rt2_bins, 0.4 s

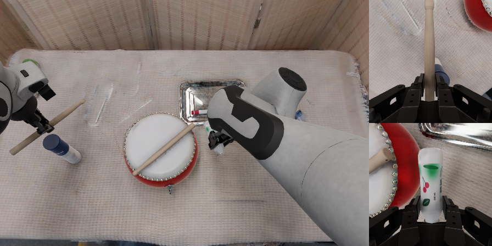R 478 -98 119, -13 36 -92, 32 -87 -38, 34. L 475 384 228, 0 0 -100, -70 -71 0, 16. Camera 224 -11 873, 39 3 -92, 4 -100 -1

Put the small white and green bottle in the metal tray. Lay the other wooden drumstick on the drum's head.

0 161 121 125 129 129 176 255 129 83 129 128 129 127 254
